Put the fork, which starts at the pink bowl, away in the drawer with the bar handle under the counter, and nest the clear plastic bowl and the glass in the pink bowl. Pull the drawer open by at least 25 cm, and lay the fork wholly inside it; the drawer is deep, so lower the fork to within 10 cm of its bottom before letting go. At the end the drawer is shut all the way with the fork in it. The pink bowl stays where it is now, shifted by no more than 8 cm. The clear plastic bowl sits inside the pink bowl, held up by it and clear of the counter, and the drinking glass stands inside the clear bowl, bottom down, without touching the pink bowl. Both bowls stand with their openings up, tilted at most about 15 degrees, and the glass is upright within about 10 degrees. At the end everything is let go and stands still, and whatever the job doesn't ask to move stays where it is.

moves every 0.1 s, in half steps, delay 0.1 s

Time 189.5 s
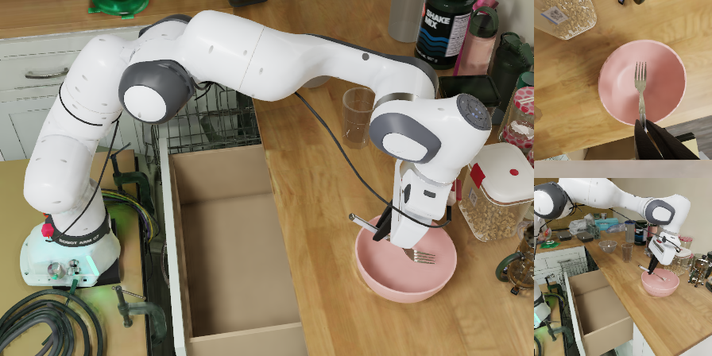C549 R551757440472596506482501402011e456674465

R394458503498504494490
R386480505498504492490
R381492509497506490490
R402496510496504493490
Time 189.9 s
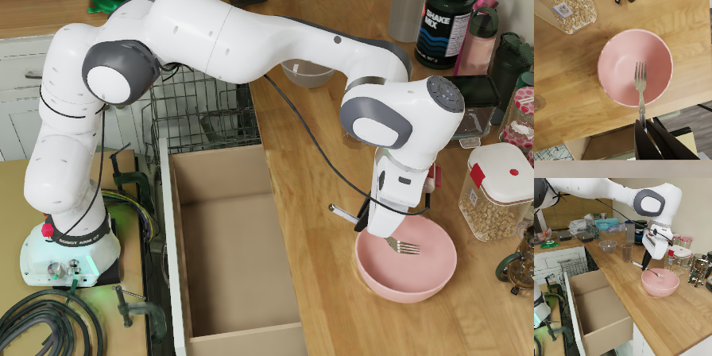C549 R540750440475597506481501402011e444664466

R402496510496504493490
R400496509495504491490
R394496509494506489490
R414494507497506490490
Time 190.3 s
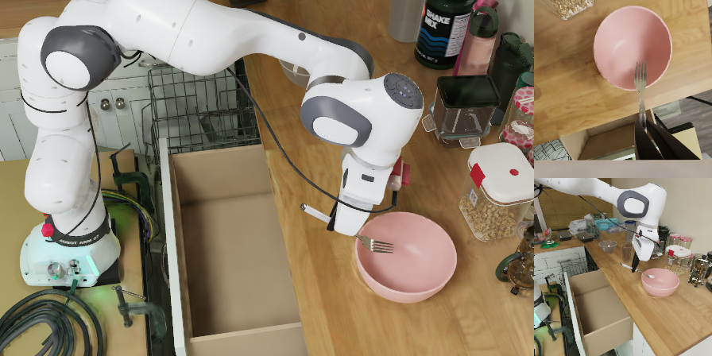C549 R528751440478597505480500402011e430657466

R408494508497506490490
R405496505496506489490
R397502506496506487490
R415500504496504489490
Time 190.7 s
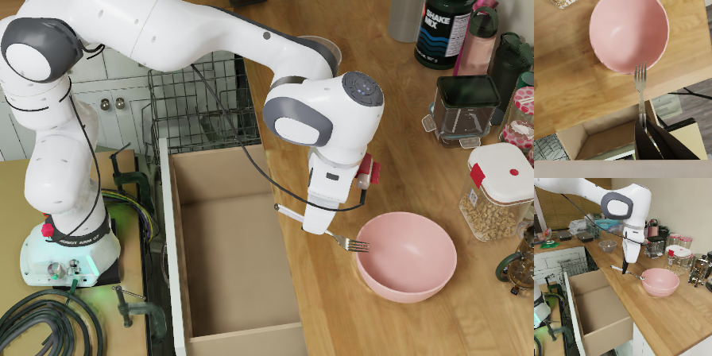C549 R515752441483598504478500402011e414653467

R411502505496504487490
R409502504496506487490
R400506503495506485490
R418502501496506489490
